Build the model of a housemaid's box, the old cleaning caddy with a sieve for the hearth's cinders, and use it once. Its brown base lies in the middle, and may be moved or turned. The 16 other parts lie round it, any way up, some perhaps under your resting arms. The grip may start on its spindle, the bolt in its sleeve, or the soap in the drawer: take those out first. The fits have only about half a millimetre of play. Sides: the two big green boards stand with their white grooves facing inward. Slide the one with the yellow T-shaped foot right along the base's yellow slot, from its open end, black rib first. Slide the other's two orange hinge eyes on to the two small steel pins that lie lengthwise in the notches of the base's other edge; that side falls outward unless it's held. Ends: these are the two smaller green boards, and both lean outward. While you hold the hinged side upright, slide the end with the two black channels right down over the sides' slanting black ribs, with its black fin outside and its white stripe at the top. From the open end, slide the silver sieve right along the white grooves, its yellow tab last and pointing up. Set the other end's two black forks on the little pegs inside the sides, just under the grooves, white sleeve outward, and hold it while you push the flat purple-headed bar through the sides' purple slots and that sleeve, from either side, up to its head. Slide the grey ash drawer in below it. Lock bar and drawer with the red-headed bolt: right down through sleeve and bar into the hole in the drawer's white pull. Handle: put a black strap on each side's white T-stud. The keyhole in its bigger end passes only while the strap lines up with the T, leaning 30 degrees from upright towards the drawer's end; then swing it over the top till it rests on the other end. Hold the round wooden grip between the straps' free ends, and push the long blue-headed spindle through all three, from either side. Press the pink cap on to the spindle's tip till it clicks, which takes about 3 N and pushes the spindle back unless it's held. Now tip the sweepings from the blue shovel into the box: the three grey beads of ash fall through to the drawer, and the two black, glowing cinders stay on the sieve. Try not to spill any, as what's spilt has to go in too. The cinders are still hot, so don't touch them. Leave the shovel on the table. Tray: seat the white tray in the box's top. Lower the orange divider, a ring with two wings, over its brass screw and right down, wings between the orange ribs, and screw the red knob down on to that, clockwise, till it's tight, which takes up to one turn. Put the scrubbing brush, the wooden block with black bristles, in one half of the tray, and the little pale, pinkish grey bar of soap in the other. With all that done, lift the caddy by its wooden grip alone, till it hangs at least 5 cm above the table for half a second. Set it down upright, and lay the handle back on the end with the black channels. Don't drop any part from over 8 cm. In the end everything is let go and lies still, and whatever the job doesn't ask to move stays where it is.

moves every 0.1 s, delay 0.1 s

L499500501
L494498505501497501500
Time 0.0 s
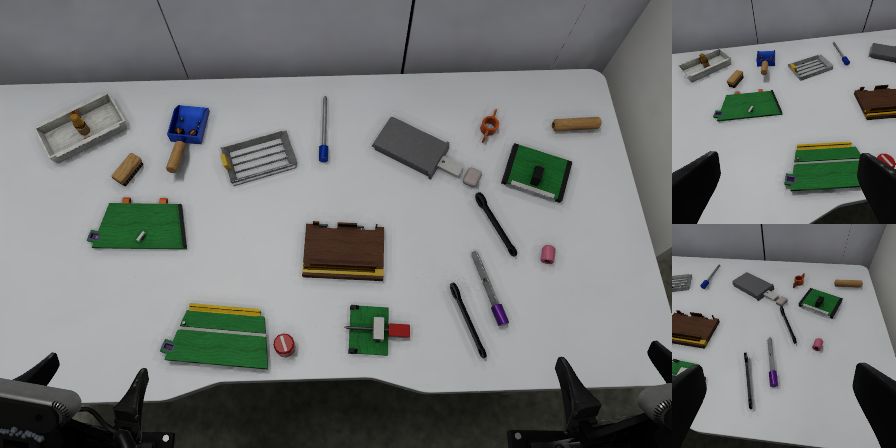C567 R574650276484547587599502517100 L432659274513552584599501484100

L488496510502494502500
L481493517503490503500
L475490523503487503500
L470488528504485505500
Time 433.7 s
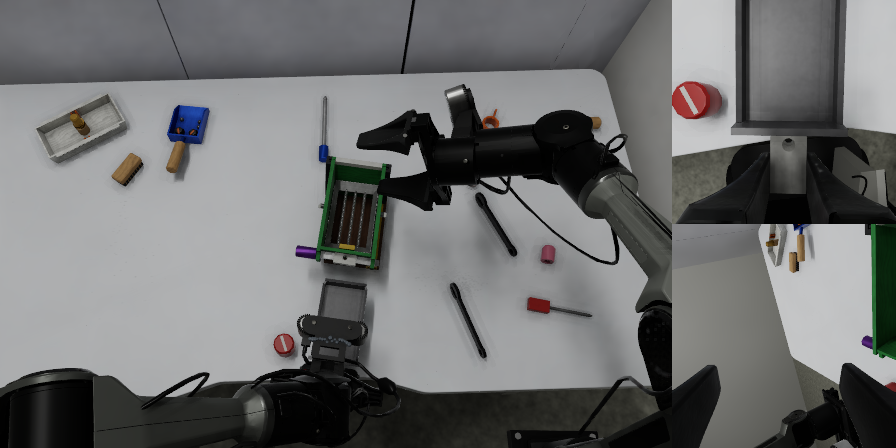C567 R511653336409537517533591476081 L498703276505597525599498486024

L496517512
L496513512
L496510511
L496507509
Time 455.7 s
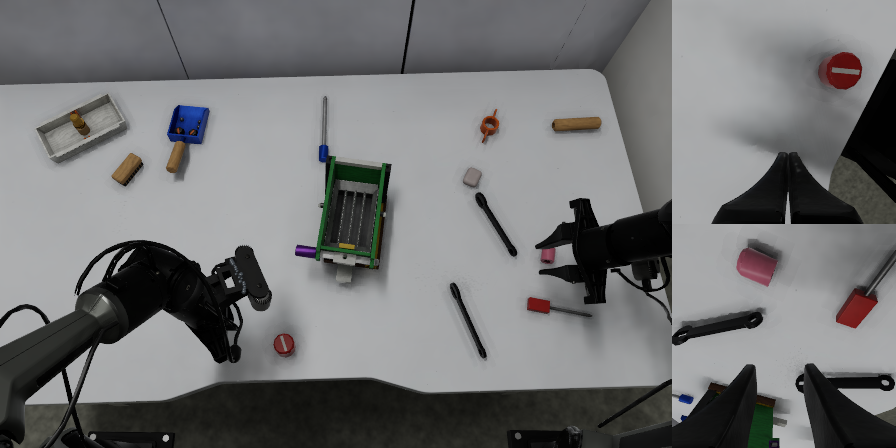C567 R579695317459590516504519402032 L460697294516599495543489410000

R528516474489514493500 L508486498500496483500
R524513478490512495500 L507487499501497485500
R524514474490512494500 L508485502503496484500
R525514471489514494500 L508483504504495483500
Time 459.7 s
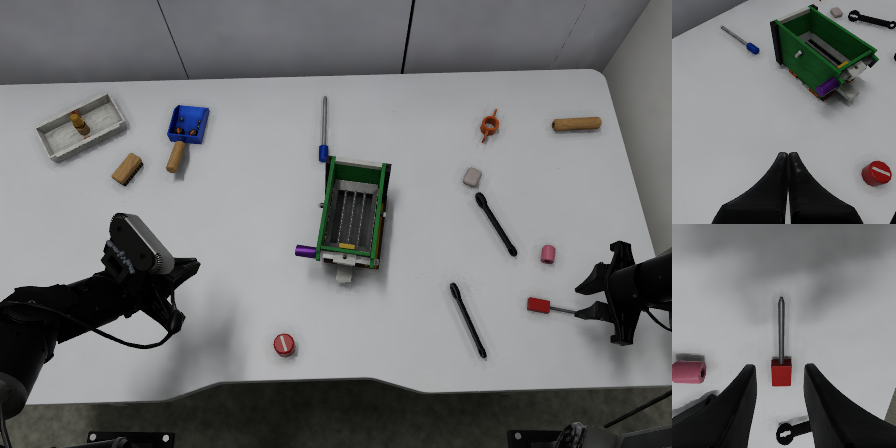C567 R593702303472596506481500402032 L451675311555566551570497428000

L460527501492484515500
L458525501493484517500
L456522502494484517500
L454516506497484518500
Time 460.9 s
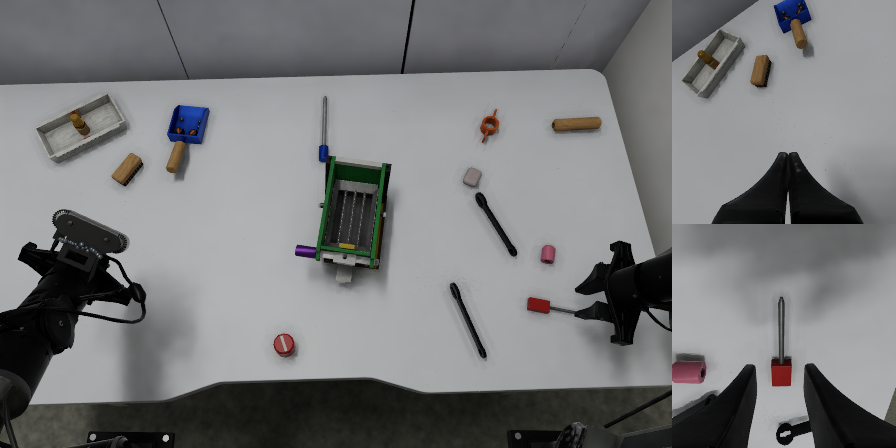C567 R593702303472596506481500402032 L415681320494571571587538470000

L515476526520508498500
L518483518514510497500
L528487512511514493500
L535489509509516491500
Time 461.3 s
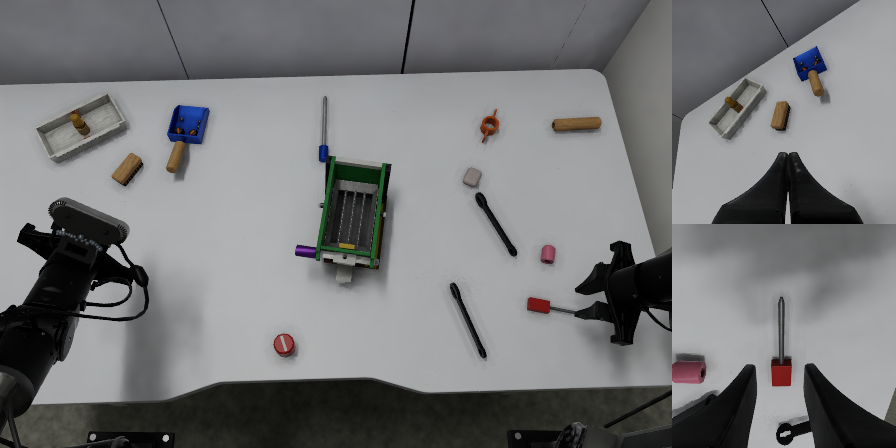C567 R593702303472596506481500402032 L418674327498555583586544473000

L542491505507518487500
L546494501504520487500
L547499494500520486500
L547503489497520486500
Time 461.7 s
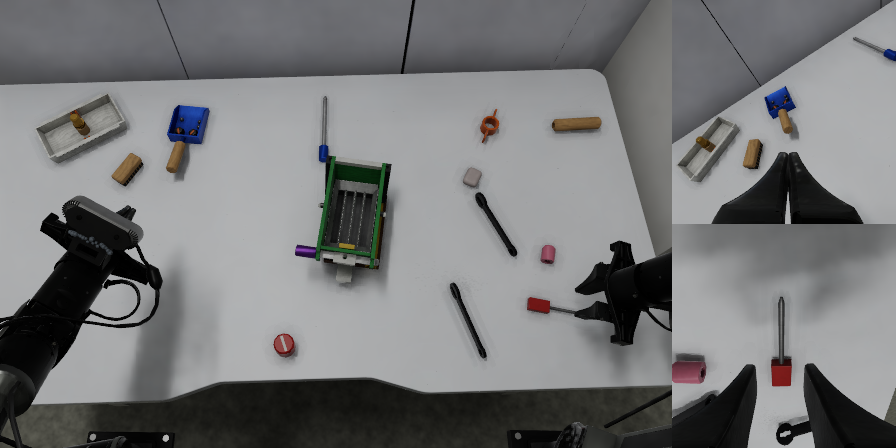C567 R593702303472596506481500402032 L430671329520548586584536460000

L545507483494520486500
L544509479492520486500
L531507484493514491500
L526508483492513492500
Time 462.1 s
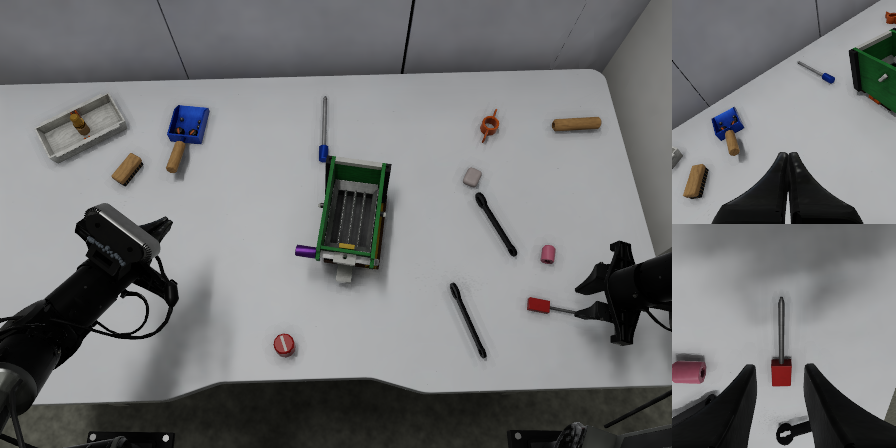C567 R593702303472596506481500402032 L443672324542547577579523443000

L523509482491511493500
L524509481491512493500
L517507486493509495500
L514506487494507495500
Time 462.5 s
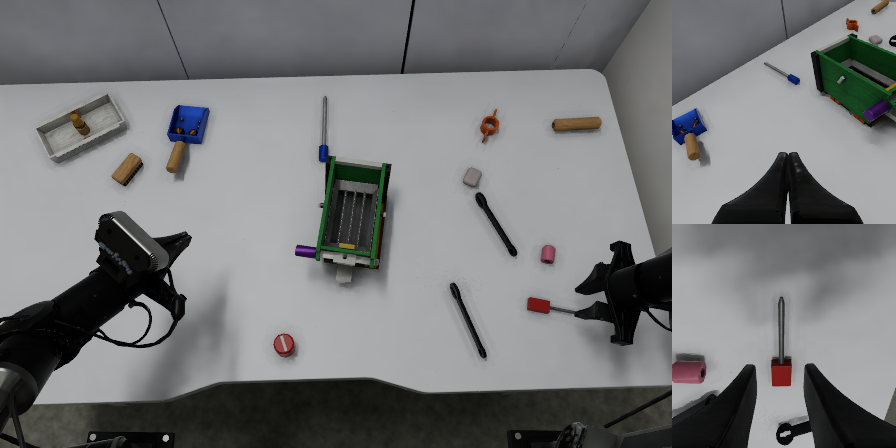C567 R593702303472596506481500402032 L449674320553550569574513434000

L513506487493506496500
L512507487493506496500
L511506488494506497500
L510505489495506497500
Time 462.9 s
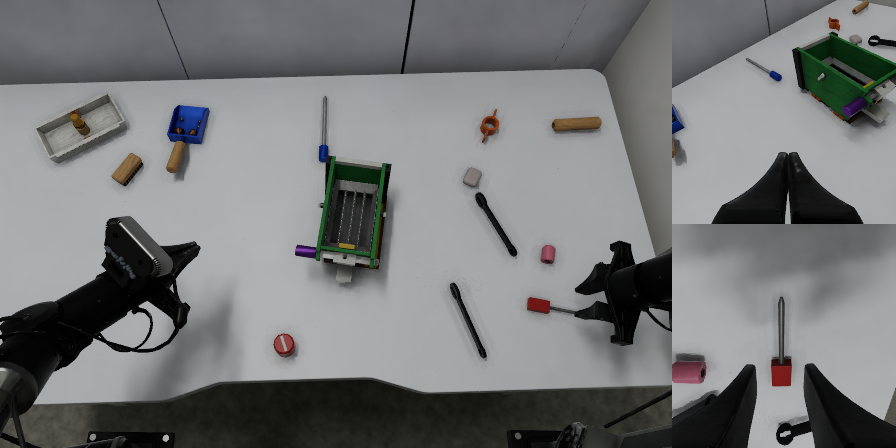C567 R593702303472596506481500402032 L452676316558552563571507430000

L510505489495506497500
L510505489494506497500
L509505490495505497500
L507505493496503498500
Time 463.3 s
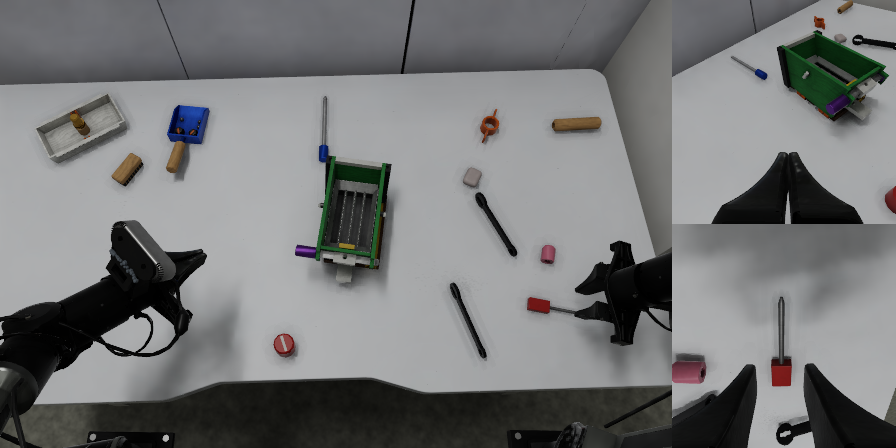C567 R593702303472596506481500402032 L454676314562553559568503426000

L505503495497503498500
L504503496497502499500
L504503497498502499500
L504502497
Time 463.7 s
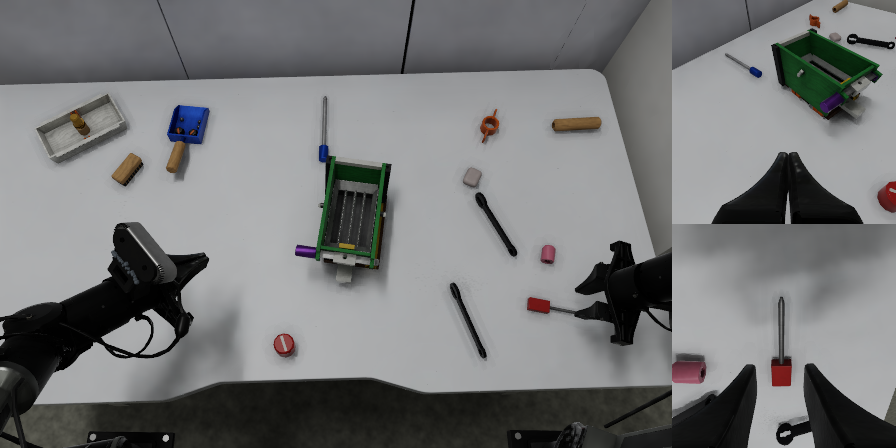C567 R593702303472596506481500402032 L455677313563553557567501426000

L503502497
L503502497
L503502497
L503502498
L503502498
L503502498
L503501498
L503501498
L503501498
L503501498
R497509500 L503501498
R494516500 L503501498
R493519501 L502501498
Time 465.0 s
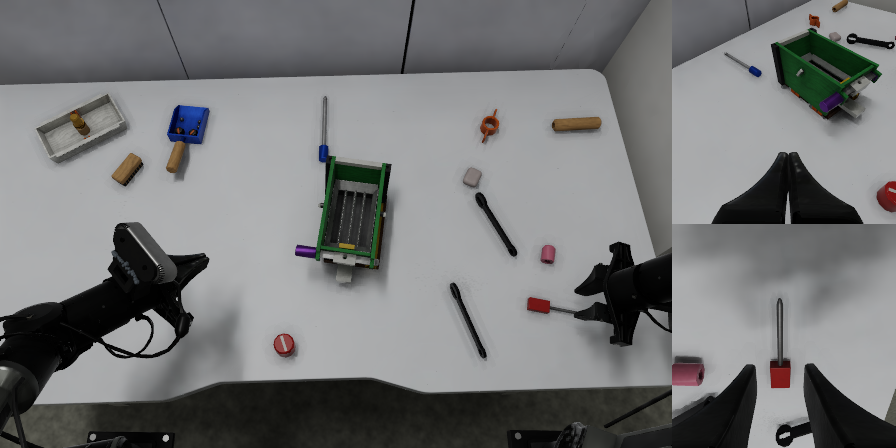C567 R593703303472596505481499402032 L455677313563553557567501426000

R495512502 L502501498
R496510503
R496510503
R496509502
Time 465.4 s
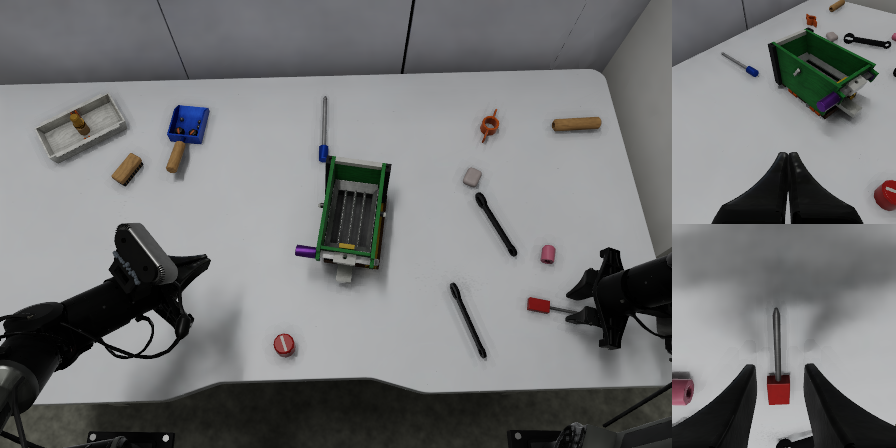C567 R591708303472596505480499402032 L455677313563553556566500425000

R496508502
R497508502
R497506502
R497507502
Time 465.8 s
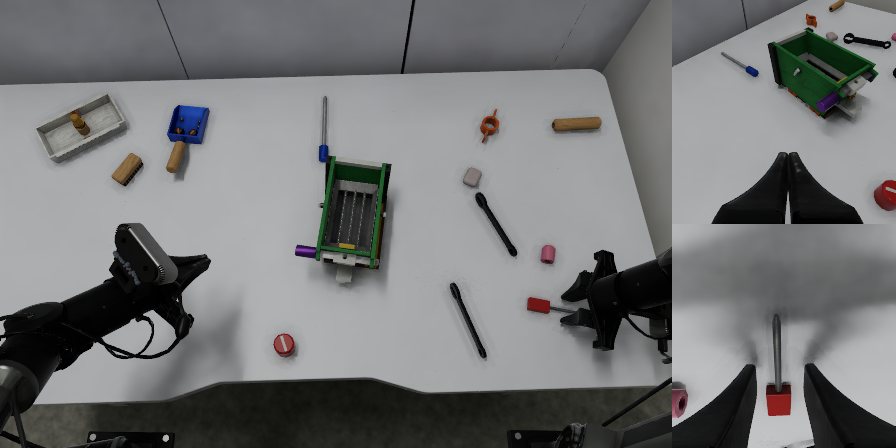C567 R591711303472596505480499402032 L455677313564553556566500425000

R497507502
R497506501
R498504501
R498502501
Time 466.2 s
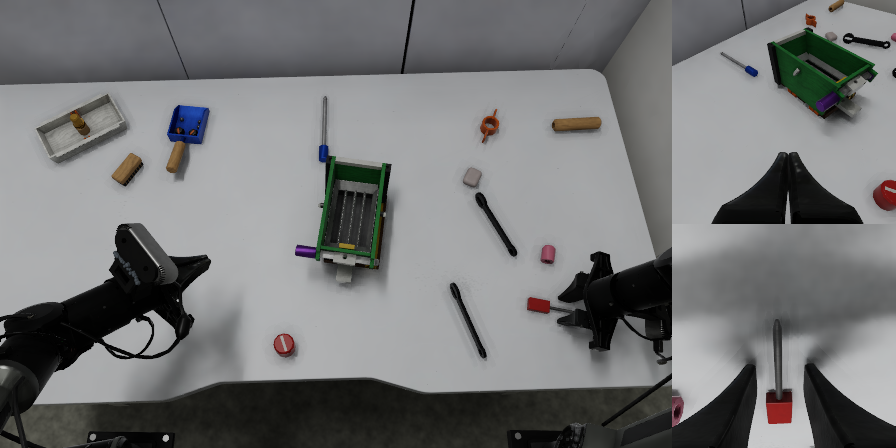C567 R590712303472596505480500402031 L455677313564553556566500425000

R498502500
R498502500
R498502500
R498502500
R498502500
R498502500
R498502500
R498502500
R498502500
R498502500
R498502500
R498502499500500501469
R498502499500500500469
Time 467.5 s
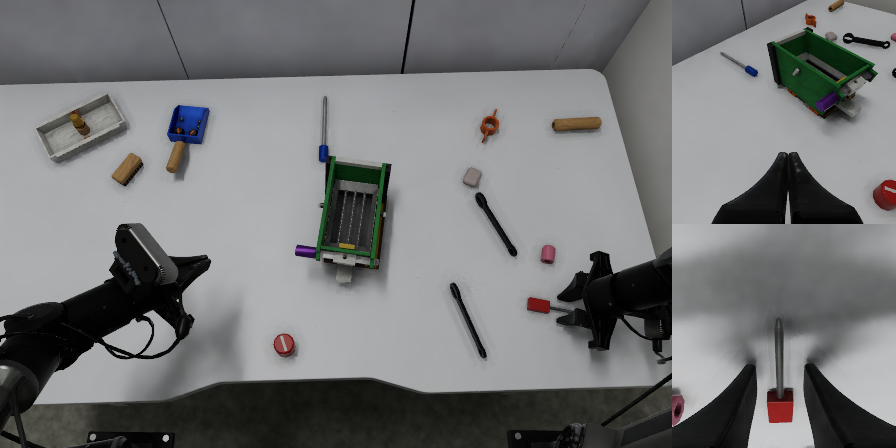C567 R590712304472596506480500402024 L455677313564553556566500425000

R499502498499499500483
R500499497
R500499497
R500499497
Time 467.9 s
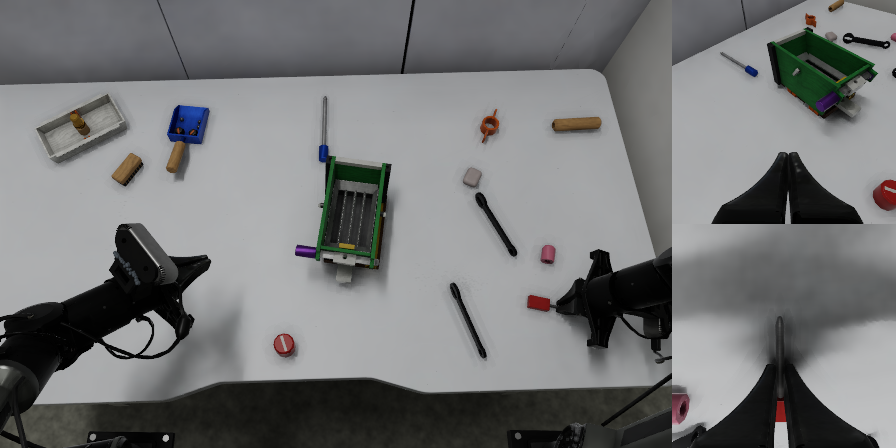C567 R590712304472596507480501402004 L455677313564553556566500425000

R500499497
R499499497
R500499497
R500499497
R499499497
R499499497
R500499497
R500499497
R500499497
R499499497
R499499497
R500499497
R500499497
R499489498 L512495507497499495533
R499479498 L524489515495498491533
R499473499 L528485520494496489523
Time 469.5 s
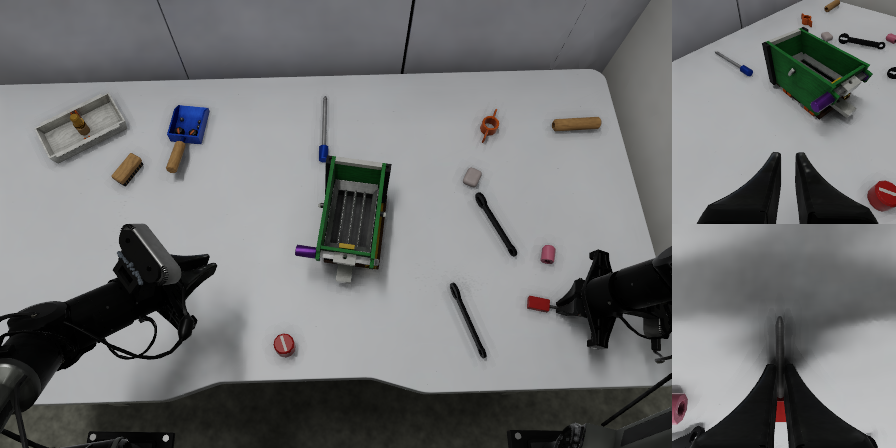C567 R590712304472596506480500402004 L458678312566553553565496424019

R493472509505495501497 L530482524494494488505
R486474518509492502497 L534482523493493487500
R483477521510490502497 L532484520493494488500
R479479525512489503497 L534484516492494488500
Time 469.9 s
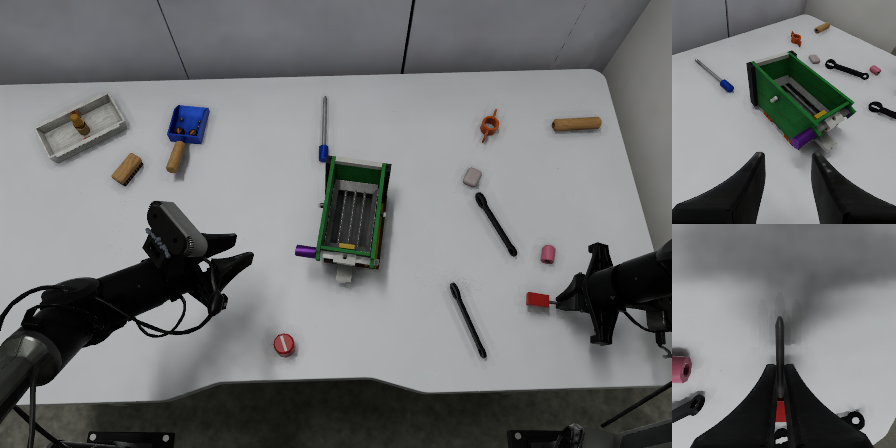C567 R587706305470595507486503401004 L469674317571549550565481427033

R477480527513488503497 L536485514491494488500
R477482526513489503497 L534486512491495489500
R476482525513489504497 L536487509491495489500
R475481526514489504497 L538487506490495489500
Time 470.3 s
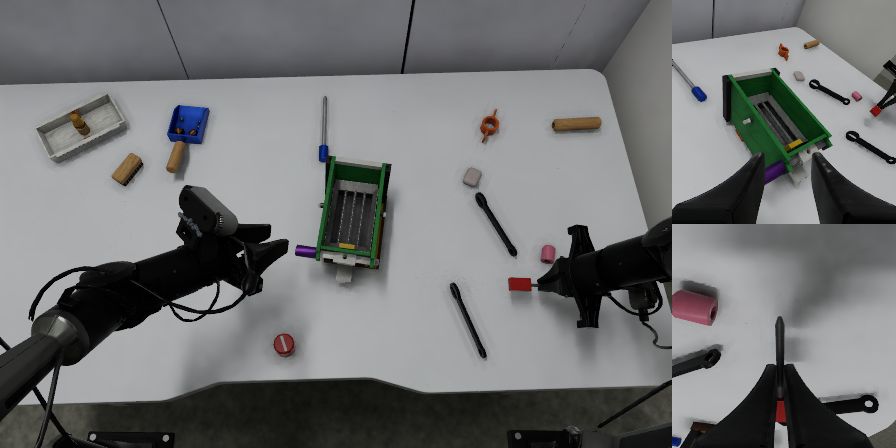C567 R579702311465593512498512401004 L482671319575546547564465432033

R477481525514489503497 L537488505490495490500
R475480525515489503497 L537488502489495490500
R474480525516489503497 L538489499489496490500
R475480525515490502497 L537490497489496491500
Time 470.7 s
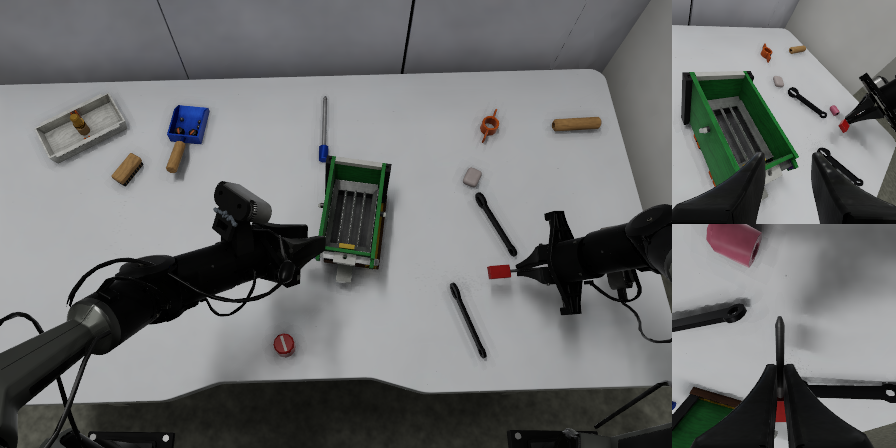C567 R570699317459590517510524403004 L495670318579543544561450439033

R472477525516489503497 L524491500494497494500
R468474525517488503497 L511492504497497497500
R474477522515490503497 L503493506
R472476521516490503497 L501493507
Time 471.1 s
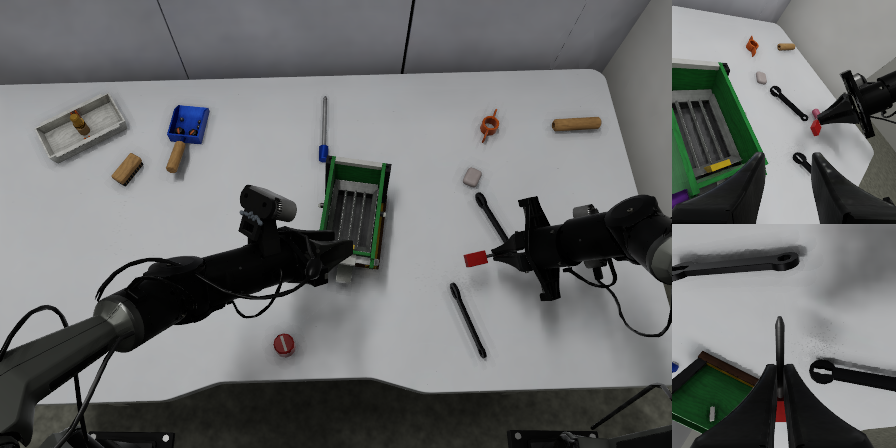C567 R561695322453585523522536409004 L502669317581542541559441445033

R469474520517489504497 L501494506
R472476518515491504497 L501494505
R470473518516490504497 L500494505
R467471517517490504497 L500493505
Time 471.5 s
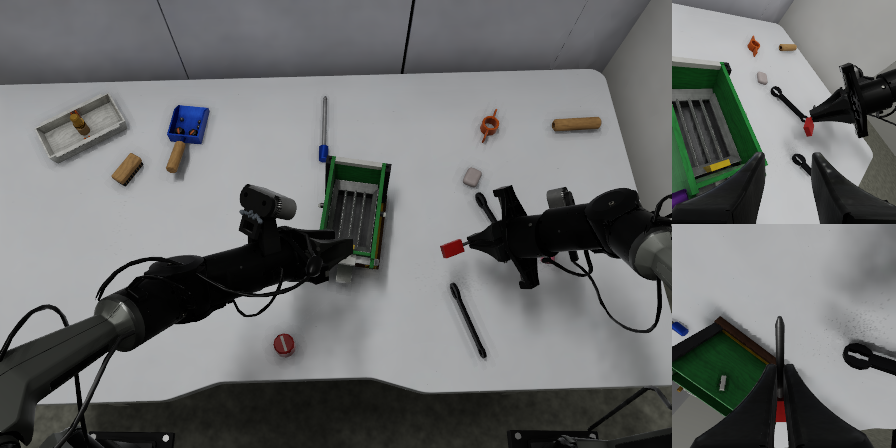C567 R551691326447580527530548418004 L502669317580543541559440446033

R471473516516491504497 L500493505
R469471514516491504497 L500494505
R466469514517490505497 L500494505
R469470512516491504497 L500493505
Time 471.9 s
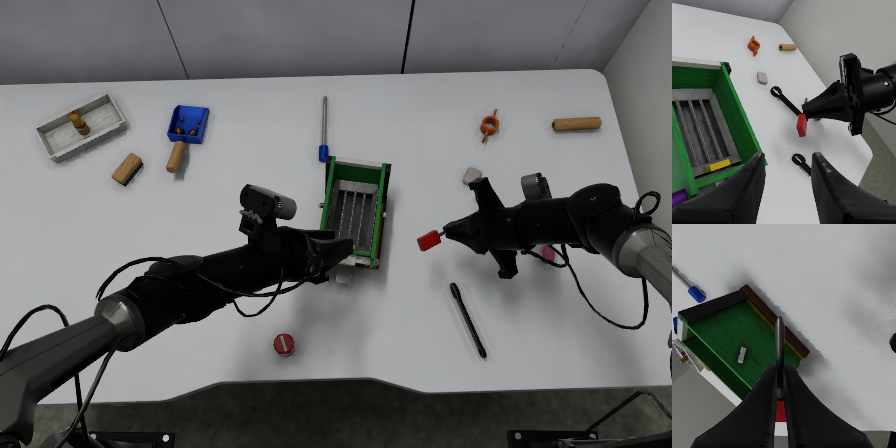C567 R541687328440574530537559428004 L502669317580543541559440446033

R467469511517491505497 L500494505
R468468509516491505497 L500494505
R469468509516491505497 L500494505503499500500
R479473508512494504497 L500493505503499500500
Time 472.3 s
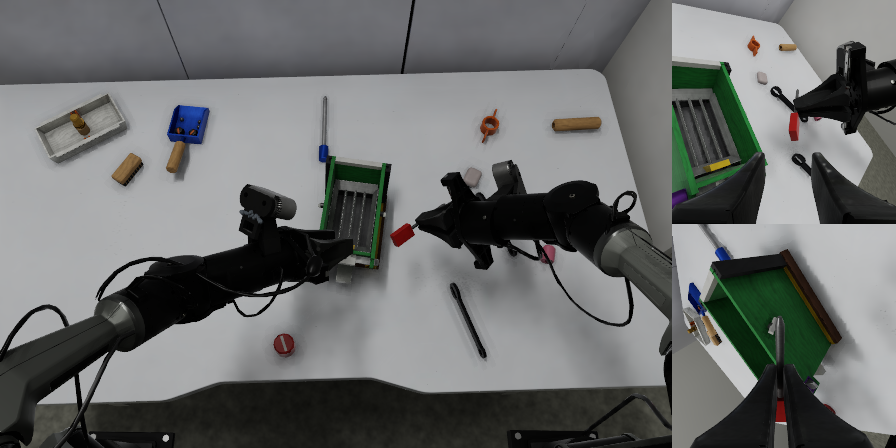C567 R530681329434568532542569441004 L502669317580543541559440446033

R483476507511496504497 L500493505
R484476506510497504497 L500494505
R484476505510496504497 L500494505
R486477505510497503497 L500494505
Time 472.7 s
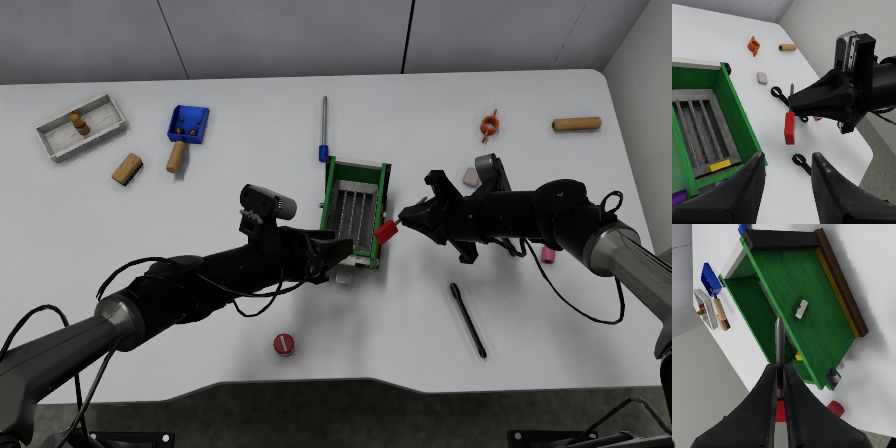C567 R524678330430563533543574449004 L502669317580543542559440446033

R488478505509497503497 L500494505
R490479505509498503497 L500494505
R491479506508498503497 L500494505
R491479506508498503497 L501495504
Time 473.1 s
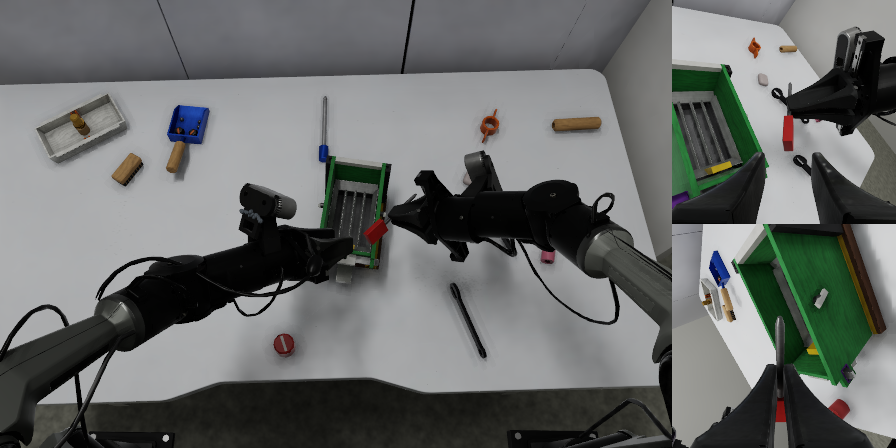C567 R520676329428561533543577454004 L502668317580542542560441446033

R491479505508498503497 L500496502
R493481505507499503497 L500497501
R496482506506500502497 L500498501
R498483506505500502497 L500498501
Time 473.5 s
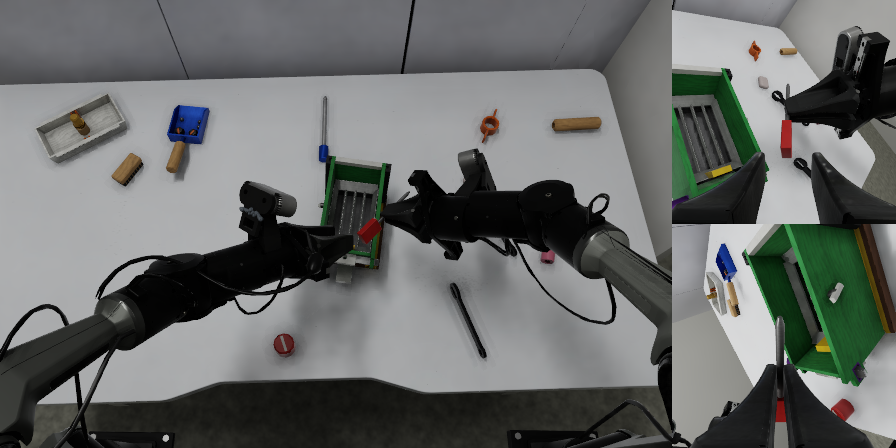C567 R518675329426559533543579457004 L502668318580542543560441445033

R499484506505500502497 L500497501
R499484505505500502497 L500498501
R499485505505500502497 L500498501
R499485505504500502497 L500497501
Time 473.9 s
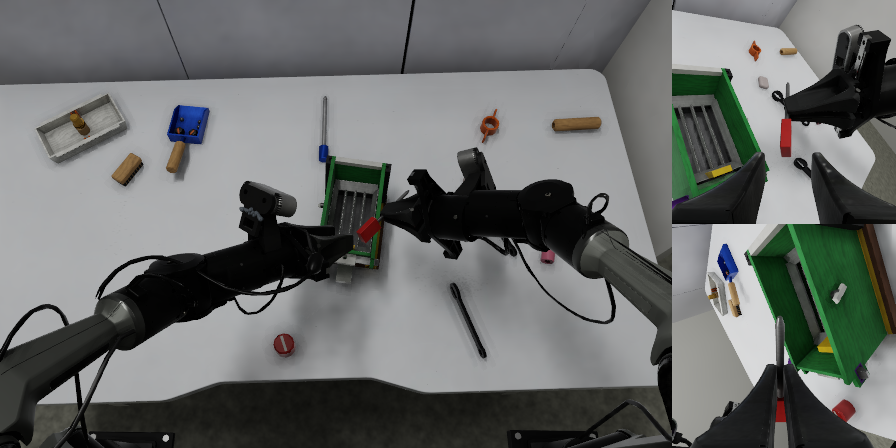C567 R518674329426559534543579457004 L502668318580542543560441445033

R499485505504500502497 L500497501
R499485505504500502497 L500498501
R499485505504500502497 L500498501
R499485504504500502497 L500497501
R499485504504500502497 L500498501
R499487503503500502497 L500498501
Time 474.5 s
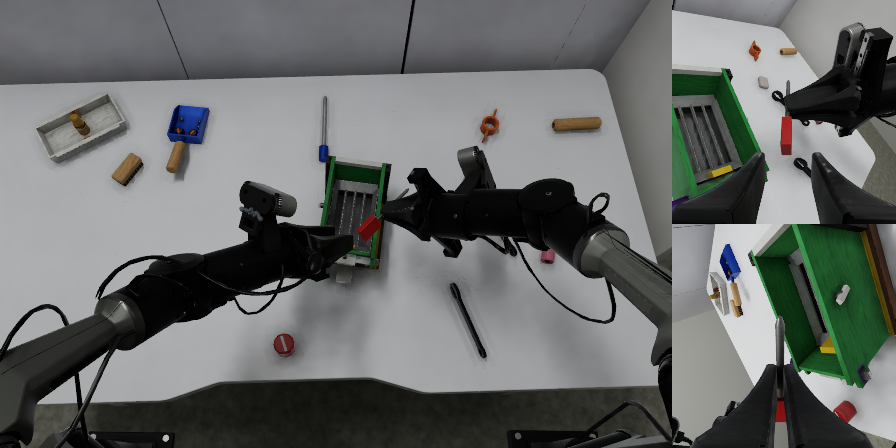C567 R518673330426558534543580458004 L502668318580542543560441445033

R499489503503500501497 L500497501
R499490503503500501497 L500498501
R499490503503500501497 L500498501
R499490503 L500498501
R499490503 L500497501
R499490502 L500498501
R499491502 L500498501
R500491502 L500498500
R500491502 L500498500
R500491502 L500498501
R500491503 L500498500
R500491502 L500498500
R500491502 L500498500
R500491503
R500491502 L500498500
R500491502 L500498501
R500491502 L500498501
R500491502
R500492503
R500492503
R500492502
R500492502
R500491503
R500492502
R500492503
R500492502
R500492502
R500492502
R500492503
R500492502
R500492502
R500493502
